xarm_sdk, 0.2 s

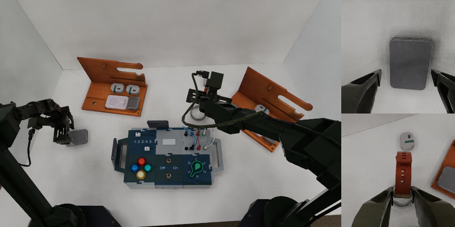R 426 -133 167, 65 -8 -76, -25 -96 -11, 23. L 342 406 40, -8 -2 -100, 98 17 -8, 67. Camera -3 -1 871, 46 0 -89, -3 -100 -2
right.set_servo_cartesian([426.2, -133.0, 167.3, -171.5, -40.1, -20.2])
right.set_gripper_position(286)
left.set_servo_cartesian([341.8, 406.2, 40.2, -175.2, 0.4, 99.7])
left.set_gripper_position(840)

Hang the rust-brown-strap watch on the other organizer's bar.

right.set_servo_cartesian([443.8, -98.9, 166.4, -171.8, -42.9, -16.3])
right.set_gripper_position(124)
left.set_servo_cartesian([341.8, 406.2, 40.3, -175.3, 0.4, 99.7])
left.set_gripper_position(850)
